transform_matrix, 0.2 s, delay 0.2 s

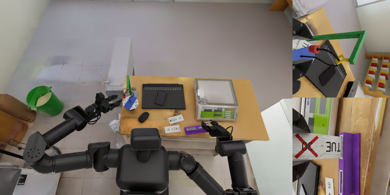R 301 -448 144, 70 12 -71, -18 98 0, 55. L 419 204 238, 68 -57 -47, -64 -77 0, 41. Camera -115 -23 1255, 48 2 -88, 4 -100 0
right matrix: -0.696 -0.178 0.695 0.301 -0.128 0.984 0.124 -0.448 -0.706 -0.003 -0.708 0.144; gripper: 0.055
left matrix: 0.357 -0.644 0.677 0.419 -0.303 -0.765 -0.568 0.204 0.884 -0.002 -0.468 0.238; gripper: 0.041

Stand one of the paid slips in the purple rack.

right matrix: -0.696 -0.179 0.695 0.301 -0.129 0.984 0.124 -0.448 -0.706 -0.003 -0.708 0.136; gripper: 0.044
left matrix: 0.357 -0.644 0.676 0.419 -0.304 -0.765 -0.568 0.204 0.883 -0.003 -0.469 0.238; gripper: 0.040
